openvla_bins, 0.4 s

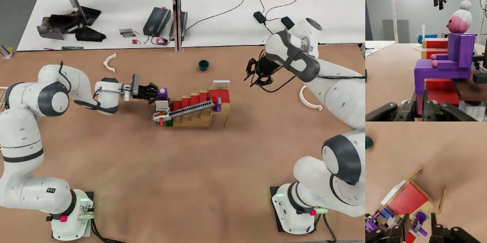R 307 -183 1084, -38 43 82, 67 74 -7, 36. L -102 -148 1297, 99 8 14, -1 89 -46, 10. Camera 1206, -1 -44 -90

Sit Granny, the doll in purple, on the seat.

164 133 135 134 141 95 104 128 128 128 128 128 128 0
